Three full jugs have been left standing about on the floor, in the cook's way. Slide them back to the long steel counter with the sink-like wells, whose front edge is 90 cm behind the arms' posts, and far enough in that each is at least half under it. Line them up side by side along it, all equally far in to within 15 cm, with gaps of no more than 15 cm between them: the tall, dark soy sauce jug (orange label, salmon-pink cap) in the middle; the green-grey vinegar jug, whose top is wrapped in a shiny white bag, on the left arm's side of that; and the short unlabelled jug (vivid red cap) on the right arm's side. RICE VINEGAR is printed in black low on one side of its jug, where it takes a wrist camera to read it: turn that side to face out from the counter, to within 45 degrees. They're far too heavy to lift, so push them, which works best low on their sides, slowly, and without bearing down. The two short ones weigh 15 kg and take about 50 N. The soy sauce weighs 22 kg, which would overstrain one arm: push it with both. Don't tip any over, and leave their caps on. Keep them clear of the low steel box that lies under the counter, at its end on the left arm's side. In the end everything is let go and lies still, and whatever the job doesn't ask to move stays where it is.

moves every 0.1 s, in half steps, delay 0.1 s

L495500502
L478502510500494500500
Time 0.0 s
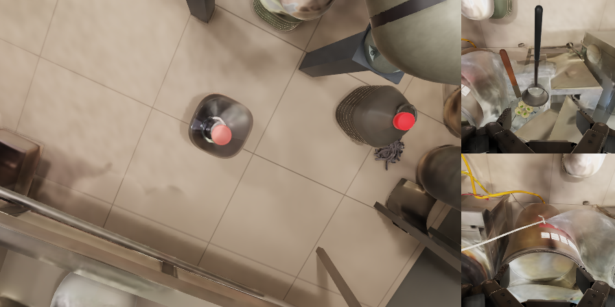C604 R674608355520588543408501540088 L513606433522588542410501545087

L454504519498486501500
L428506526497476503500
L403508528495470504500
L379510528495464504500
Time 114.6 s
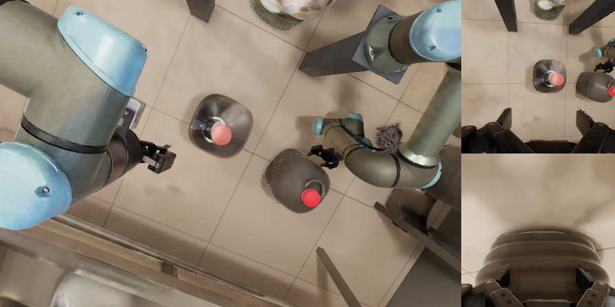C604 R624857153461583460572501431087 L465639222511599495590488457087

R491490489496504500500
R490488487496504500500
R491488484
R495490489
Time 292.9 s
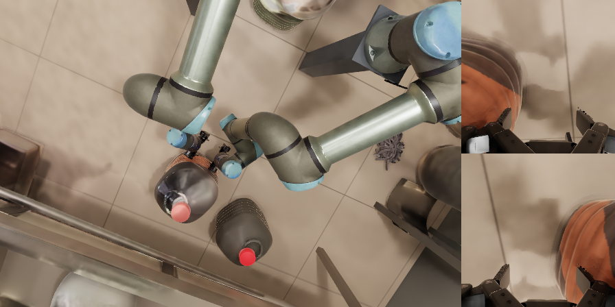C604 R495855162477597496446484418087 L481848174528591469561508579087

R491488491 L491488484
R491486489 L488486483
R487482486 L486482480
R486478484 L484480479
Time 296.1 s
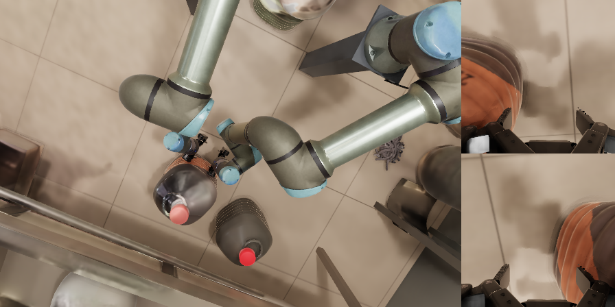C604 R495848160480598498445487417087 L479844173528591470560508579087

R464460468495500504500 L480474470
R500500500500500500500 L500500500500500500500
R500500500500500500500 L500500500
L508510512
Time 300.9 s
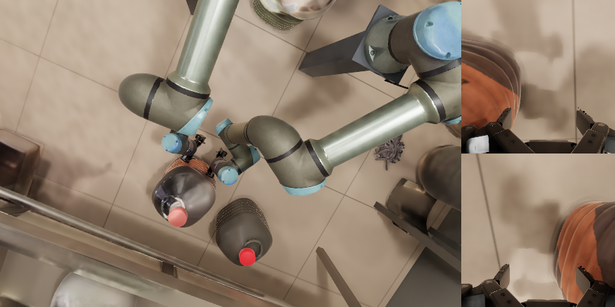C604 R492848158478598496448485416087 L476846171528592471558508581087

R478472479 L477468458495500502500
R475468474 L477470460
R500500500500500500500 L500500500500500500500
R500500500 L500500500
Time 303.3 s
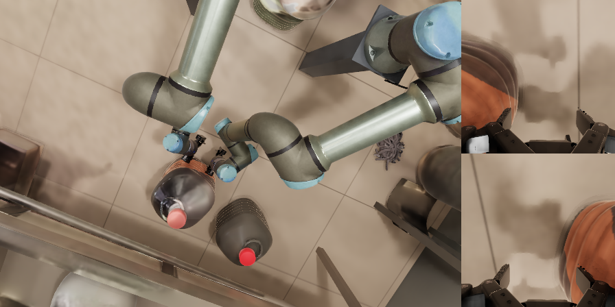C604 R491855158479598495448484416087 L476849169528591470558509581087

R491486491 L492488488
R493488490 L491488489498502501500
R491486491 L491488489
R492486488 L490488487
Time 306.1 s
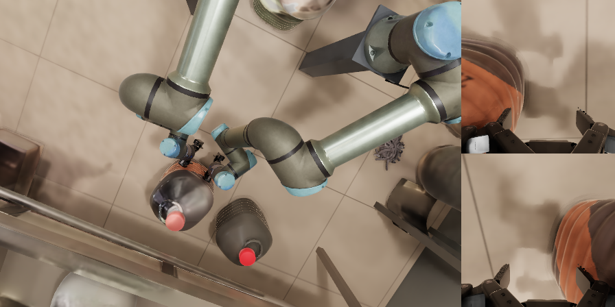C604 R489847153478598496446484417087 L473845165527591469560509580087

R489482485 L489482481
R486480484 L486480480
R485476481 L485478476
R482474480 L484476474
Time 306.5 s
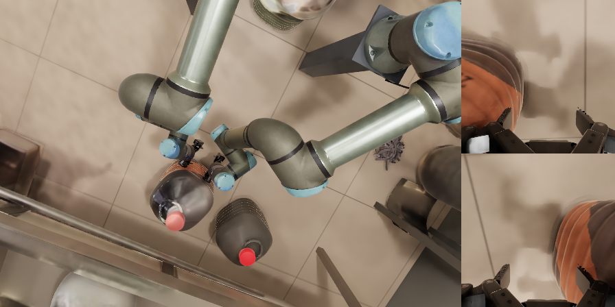C604 R489847153479598496446486417087 L473845165527591470559508580086

R481472478 L483474472
R480472480 L483474472
R478468475 L478468466495502504500
R474466472 L478468466
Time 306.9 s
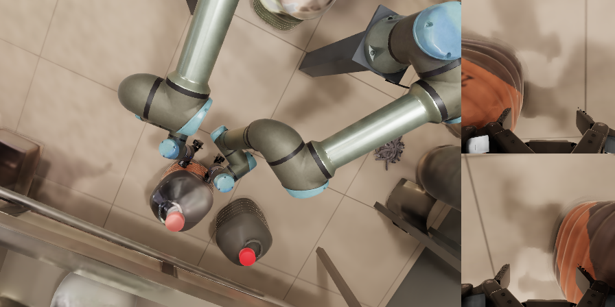C604 R489846153479598497446486417087 L473844165527591470560508580087

R473464470 L480466470495502504500
R470460467 L481468471
R500500500500500500500 L500500500500500500500
R500500500500500500500 L500500500
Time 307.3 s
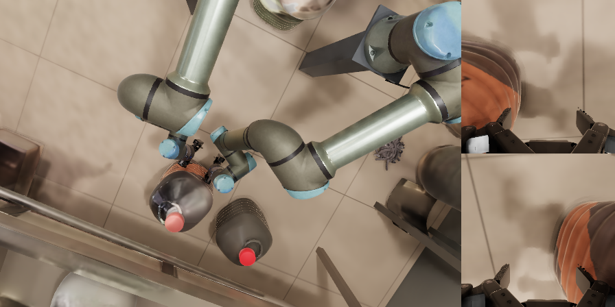C604 R489845153480598497446487417087 L473843165527592471560508580087

R498496495 L508510512
L505508506
R498498496
R498498496
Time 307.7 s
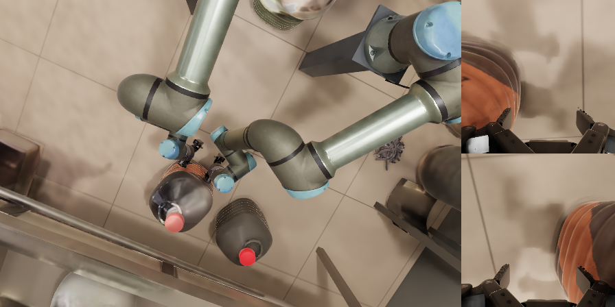C604 R489845153480598497445487417088 L473844166527592471560507580087

R501508502499498503500 L502506504496498502500
R503522507 L505514506
R503534512497496503500 L508520507495498502500
R501530513 L507518506
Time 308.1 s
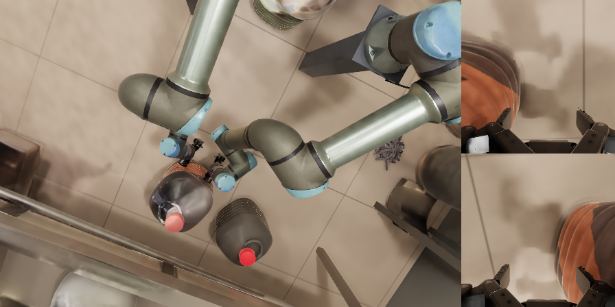C604 R490848154479598497447486417088 L474846167527592470559509580087

R502530510 L505518502
R502532505 L504518498
R502538505 L504522498
R498524496 L497512493
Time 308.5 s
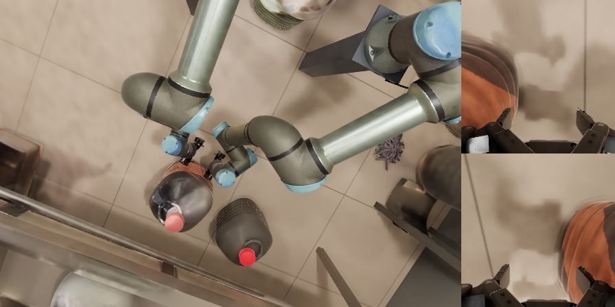C604 R490854155478598496447484416087 L475849167526591469559510580087

R493510490 L492504486
R488492483 L487492482
R489486485 L485486482
R491484489 L488486488
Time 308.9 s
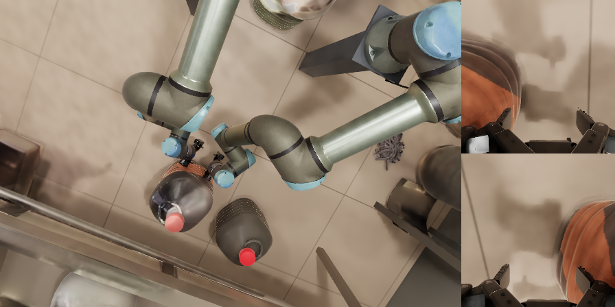C604 R489854153479598496447485416087 L473849165527591469559510580087

R488484488 L489484485
R491486491 L492488488
R490484487 L492486486
R487480486 L491484484
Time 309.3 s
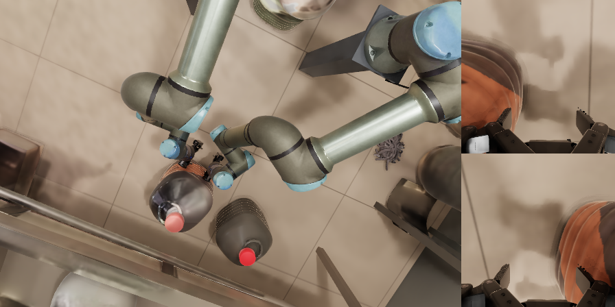C604 R488853152480598496447486416087 L473848164527592470559509580087

R485478482 L487482482
R483476481 L486478478
R480474480 L485476476
R479472479495500504500 L484476474
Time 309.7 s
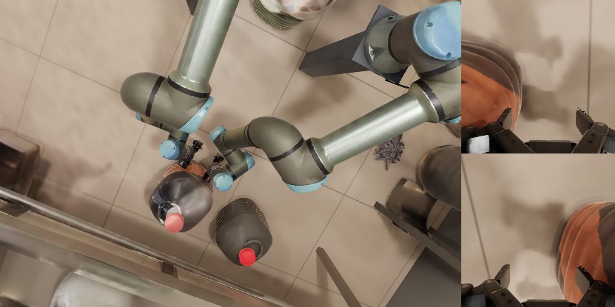C604 R488852152480598497447487416087 L472848164527592471559508580086

R479472479 L484476474495500502500
R474468477495500504500 L484476474495500502500
R476468476 L481474471495500502500
R471464474 L483474472
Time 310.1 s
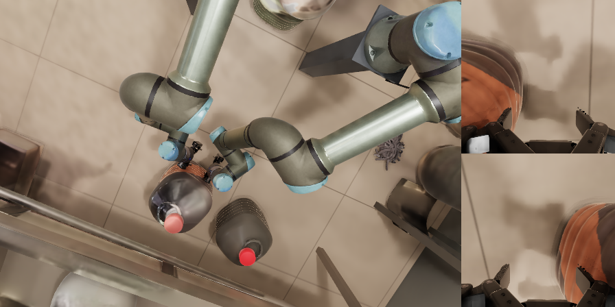C604 R488851151480598497447486416088 L472848164527592471559508580087

R472464471 L476464461495500502500
R469462470496498506500 L477468464
R500500500500500500500 L500500500500500500500
R500500500500500500500 L500500500
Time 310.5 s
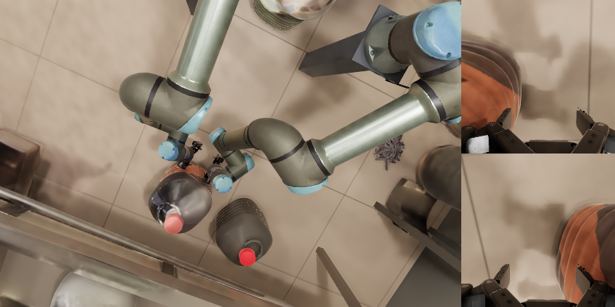C604 R489850151481598497447487416087 L472846163527592471559508581087

R496498495 L504502509
R503502501
L502500505
R492488497497498503500 L492488486495498502500
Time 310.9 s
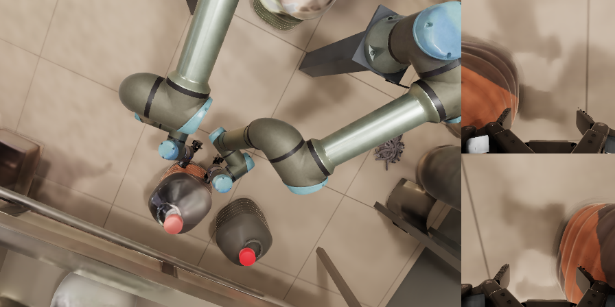C604 R488850151481598497447487416088 L472847165527592472559507581087

R482478495496494506500 L485480476493496503500
R481476491496496506500 L484478479495496502500
R483482492 L486484484
R490488492 L490486487
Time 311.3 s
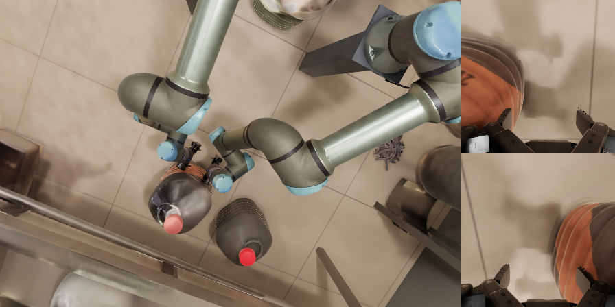C604 R487848150478598495449485415087 L471845162527591470557510582087

R489484490 L488484483
R487480486 L487482482
R484476485 L484478474
R500500500500500500500 L500500500500500500500
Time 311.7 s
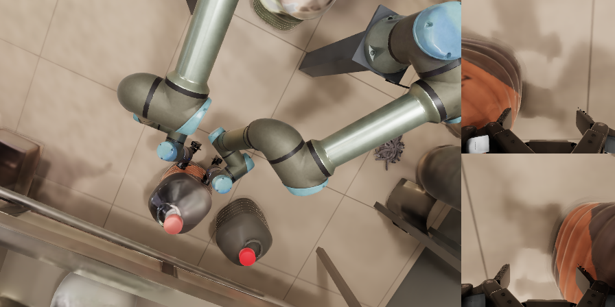C604 R487847150479598496449486415087 L471845163528592471557509582087

R500500500 L500500500
R502512505 L504504514
R502510505
R502508504 L503502507
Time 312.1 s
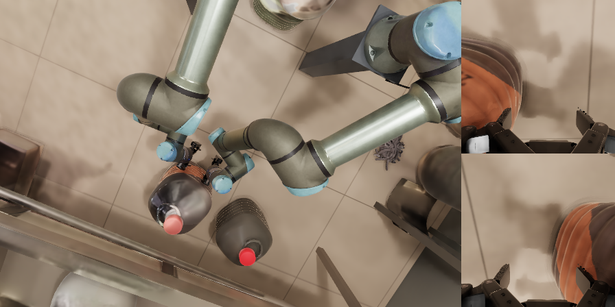C604 R487848150479598496449485415087 L471845163528592471557509582087

R504512505 L502506499498502501500
R506524508500502500500 L504514500
R509534509500504500500 L509524500498504501500
R507536510 L510526502
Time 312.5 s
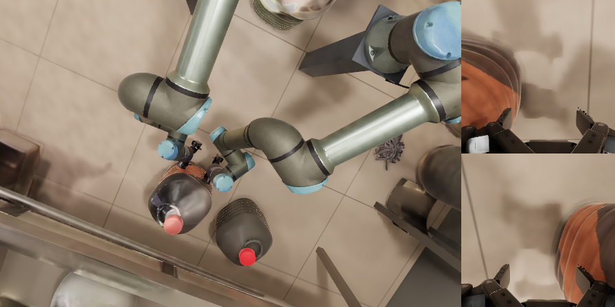C604 R488850151479598496448485416087 L472846164527591470558510581087

R509536511498504501500 L509526500498506501500
R506526508 L505520502
R497512499 L500510496
R491502489 L493502490
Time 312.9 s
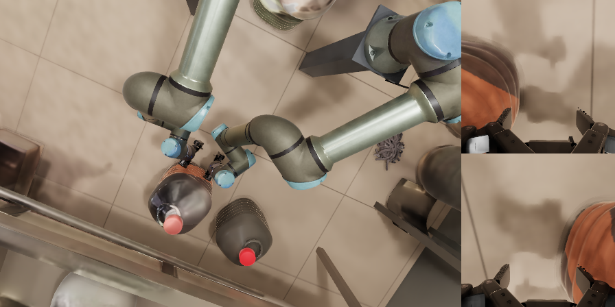C604 R489856152478598495447484417087 L473850163526591468560511579087

R489492485 L489492485
R489484485 L490488487
R491482489 L489486490
R489482490 L490486487
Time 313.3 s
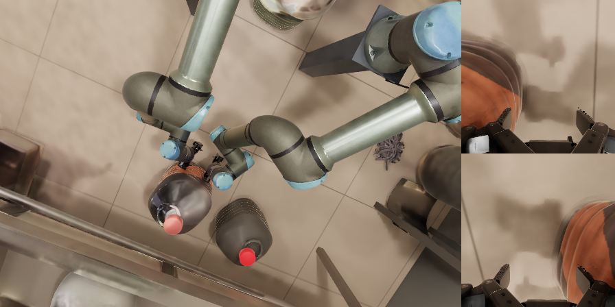C604 R487855150479598495446484417087 L472849161526591469560510579087

R493488490 L491488489
R491484489 L490486487
R490482487 L488484483
R486478484 L485480482
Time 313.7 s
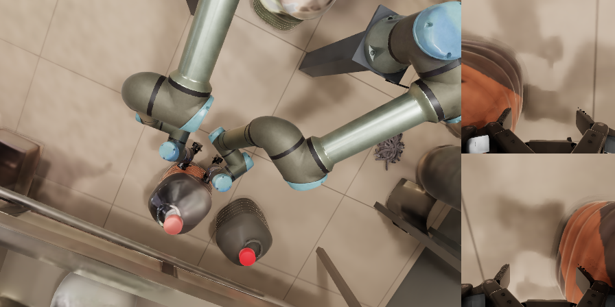C604 R487854150479598496446485417087 L472848161526592470560509580087

R484476483 L484478479
R483474481 L483476477
R480474480 L482476475
R479470477 L481474473
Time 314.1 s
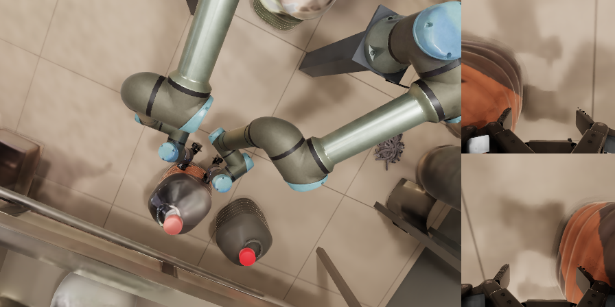C604 R488853150480598497446486417087 L471848161527592470560508580086

R468462468 L481474471495500504500
R474464472 L475464459495500504500
R472462473 L478468466
R473462470 L478464466495500502500
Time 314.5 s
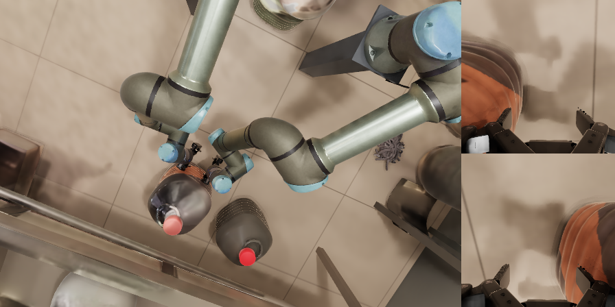C604 R487851149480598497446487417087 L471847161526592471560508580087

R472462473 L478466466495500502500
R500500500500500500500 L500500500500500500500
R500500500 L500500500500500500500
R497496497 L507512506
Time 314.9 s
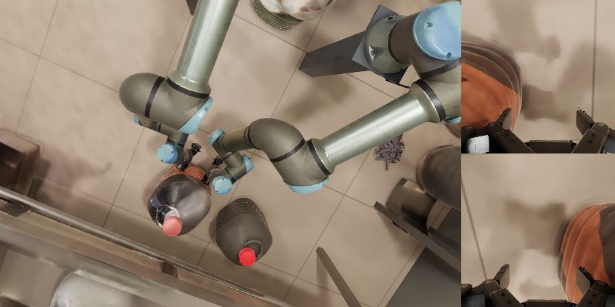C604 R487851149480598497446486417088 L471846161526592471560508580087

L504510505
L504508505
R497498497
R489486494498498501500 L492490493498498501500
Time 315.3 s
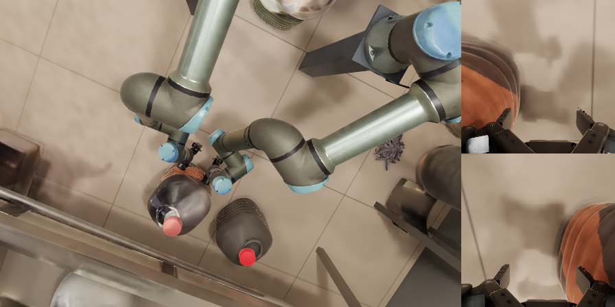C604 R487851149480598497446487417088 L471847161526592471560508580087

R479474492497494503500 L484484485495494502500
R481476493499494503500 L484480483495494502500
R487482495 L486484484
R490484492 L492486488
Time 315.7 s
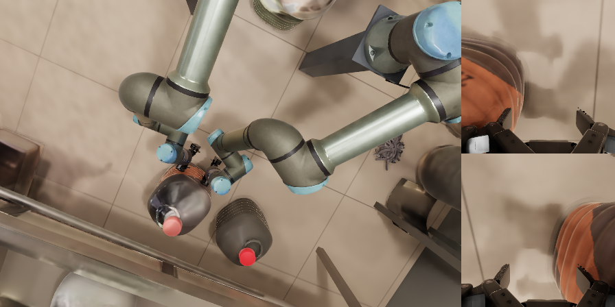C604 R486848148480598496449486415087 L470846160526592470557510581087

R488480488 L491486484
R486480484 L488482483
R484476483 L486480480
R483476481 L486476478
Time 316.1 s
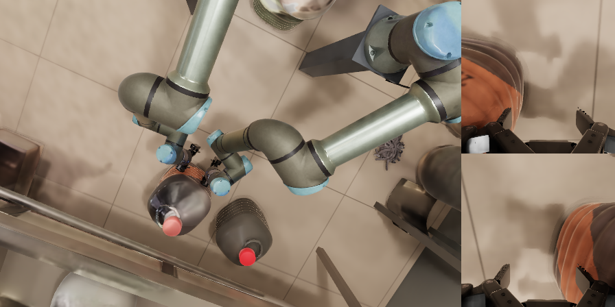C604 R486848148480598497448487415087 L470845160527592471557509581087

R480472480 L485476476
R476468476 L484474474
R479470477 L483474472
R479470479 L483474472
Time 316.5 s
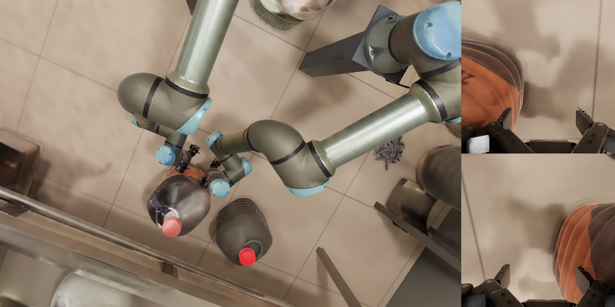C604 R486846147481598497448487415087 L469844160527592471557509581087

R474466477 L480470470
R477470478 L480470470
R478472479 L481472473
R469462470 L481470473
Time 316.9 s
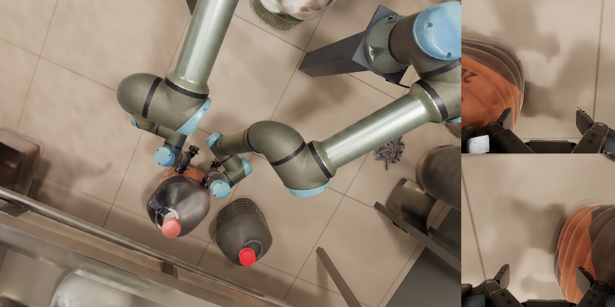C604 R485845147481598497449487415087 L469844159527592471557508581087

R473466475 L473458455493500503500
R500500500500500500500 L500500500500500500500
R500500500 L500500500500500500500
R500508504 L498496496
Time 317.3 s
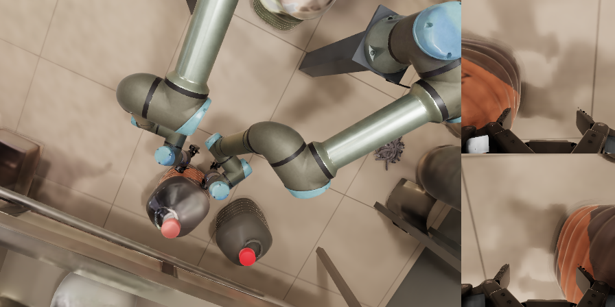C604 R485844146481598498448488415088 L469843159527592471557509581087

R500508504
R505510506 L498496496
R502504504 L498496496
R507514506498504501500 L503502497498504501500
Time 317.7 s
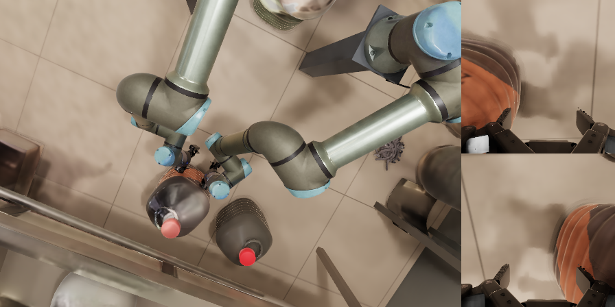C604 R485844146481598497448487415088 L469843160527592472557508582087

R510528508497506503500 L507510497496506502500
R513536509495508504500 L511520500495508502500
R510534508497508503500 L513526505496508502500
R510532507 L511526504498506501500
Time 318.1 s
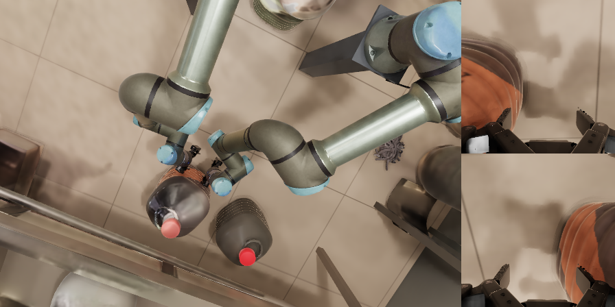C604 R487849148478598496445484418088 L470845159525591468561511579087

R506534504 L507524501
R506538504 L505526502
R504528505 L503520503
R498514496 L498512496
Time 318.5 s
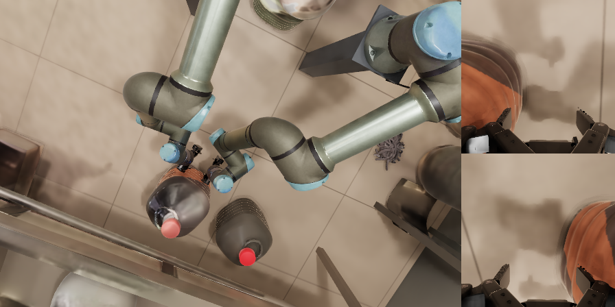C604 R487855148478597496444484419088 L471849158525591467562511578087

R492502488 L491504491
R488492483 L488496488
R489484485 L488490488
R491484489 L488486488
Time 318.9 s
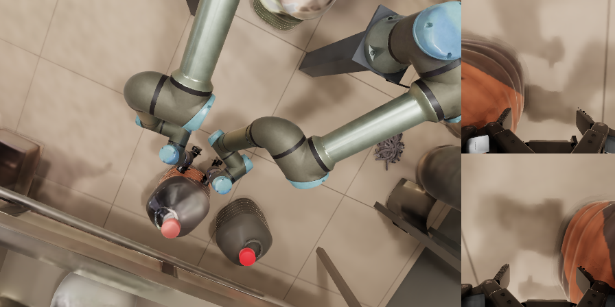C604 R486855146478598496444484418087 L470849157525591468562511578087

R488482488 L484482479
R491486491 L484482485
R491486491 L479474472
R491486491 L480476474
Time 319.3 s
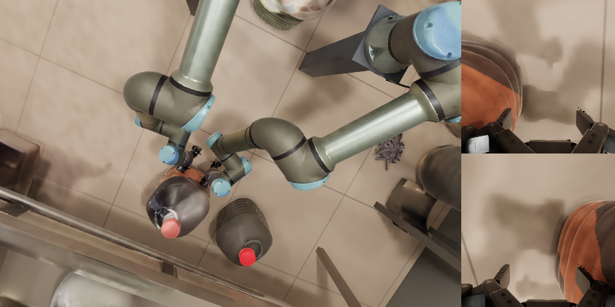C604 R485853145479598496444485418087 L470848157525592469561509578087

R491484489 L483476481
R490480487 L483476481
R500500500500500500500 L500500500500500500500
R500500500 L500500500
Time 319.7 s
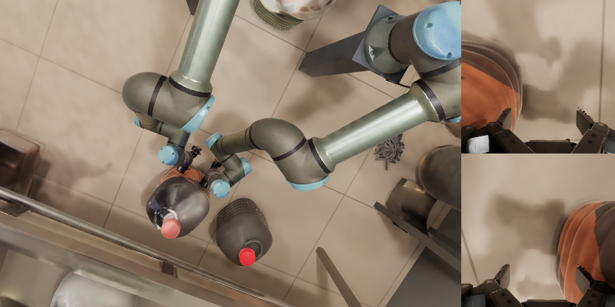C604 R485852145479598497444486418087 L470847157525592469561509578087

R501502502 L509516511
L509516509
L506512508
R494486496500498500500 L494494496496498502500
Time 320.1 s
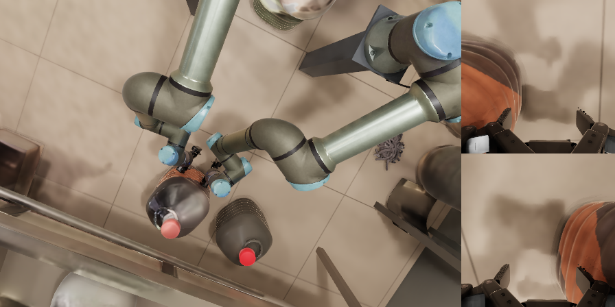C604 R485852145479598497444485418087 L470848157526592470561509578087

R488474492498494501500 L485486487495496504500
R487474491 L485484487
R487480491 L487486486
R488482488 L487484486
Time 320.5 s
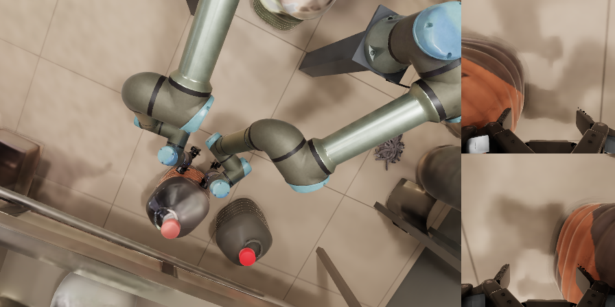C604 R485850145480598496446486417087 L469847157525592469560511579087

R485480487 L485484482
R484478485 L485480481
R483474481 L483480477
R483474481 L481476478
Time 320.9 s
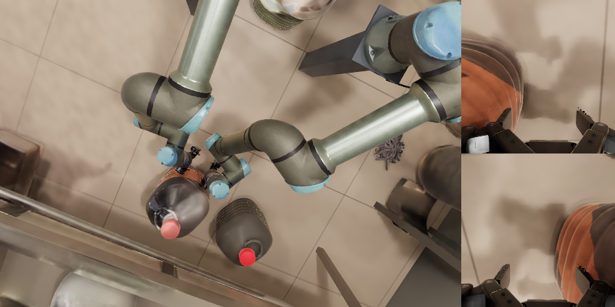C604 R485849144480598497446486417087 L469846157525592469560510580087

R479470479 L479474472
R481474482 L485478487
R479470479 L485480487
R473464475 L477470473
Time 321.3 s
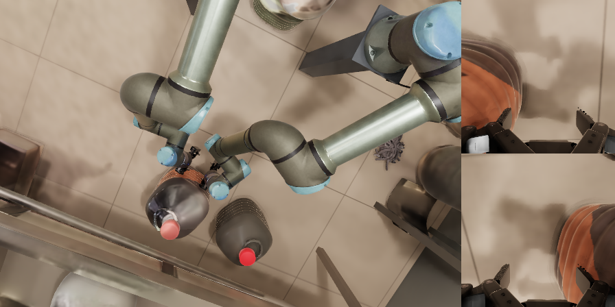C604 R484848144480598496446486417088 L469844157525592469560510580087

R476466476 L480472474
R472462473 L485482482
R474462472 L485480481
R472460471 L487482482
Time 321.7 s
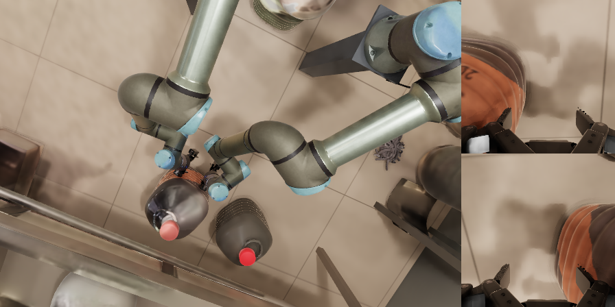C604 R484846143480598497446487417087 L467842155525592470560510580086

R475462469 L484480479
R474464472 L486480480
R475464469 L483478477
R468456464 L486478478
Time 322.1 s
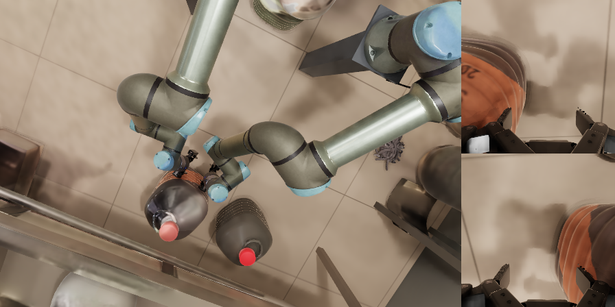C604 R483844142480598497446487417087 L467842155525592470560510580087

R474462466 L480470470
R500500500500500500500 L500500500500500500500
R500500500500500500500 L500500500500500500500
R496498500 L498498496
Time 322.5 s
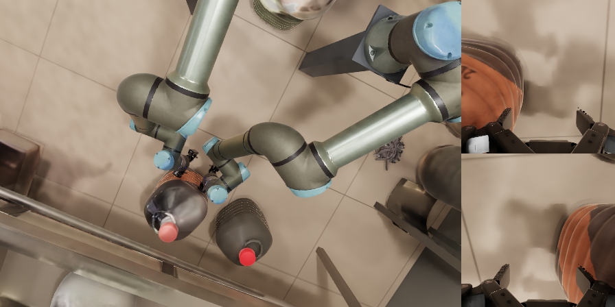C604 R483844142481598498446488417088 L467841154525592470560510580087

hold
R503504503
hold
R504512505 L501508502
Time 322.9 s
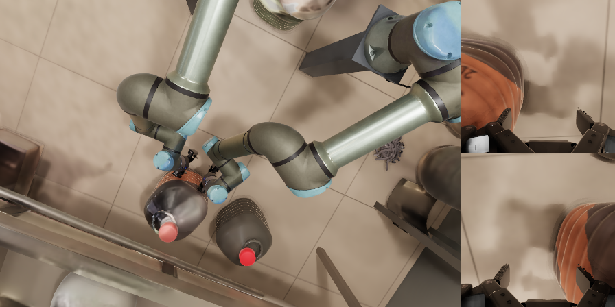C604 R483843142480598497446486417087 L467841154525592470560509580087

R508526512498500501500 L504518505496500502500
R508534514 L508528507
R506530513 L509532511496502502500
R505530506 L506532508
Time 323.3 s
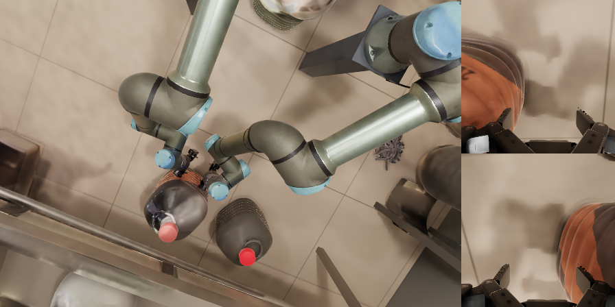C604 R484847144480598496446486417087 L467843154525592468560512579087

R502534505 L504534509
R502538505 L503536507
R502528505 L503528507
R498512495 L499516498
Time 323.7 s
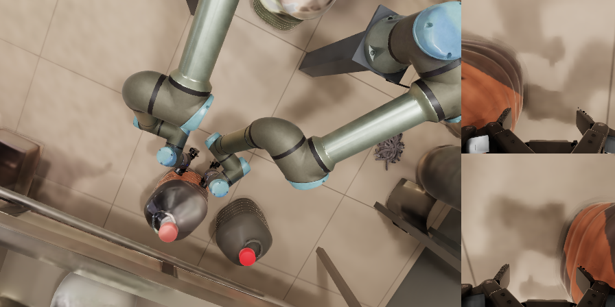C604 R484853145480598496446485417087 L467848154524591467560513579087

R492502486 L494506492
R488492483 L490498487
R491484484 L490492492
R492482488 L488486488
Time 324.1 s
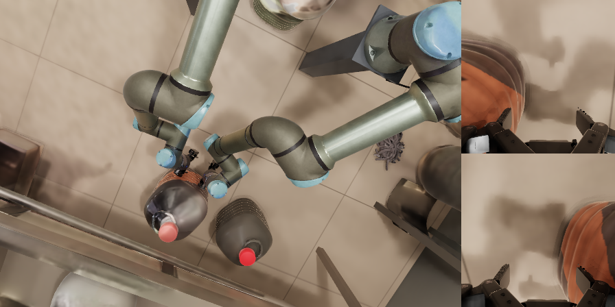C604 R483853143480598496446486417087 L467849153524591468560512579087

R490482487 L485484482
R500500500 L500500500500500500500
R500500500 L500500500
L506496517
